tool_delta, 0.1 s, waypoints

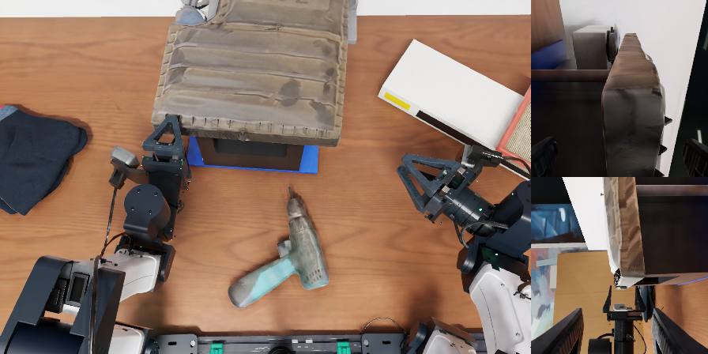R 238 688 275, -73 9 68, 6 100 -7, 42. L -160 728 354, 8 5 100, 3 -100 5, 78. Camera 898, 1 94 35, 100 -1 0

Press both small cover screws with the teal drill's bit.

R500500500500501501499 L497511468502499505500
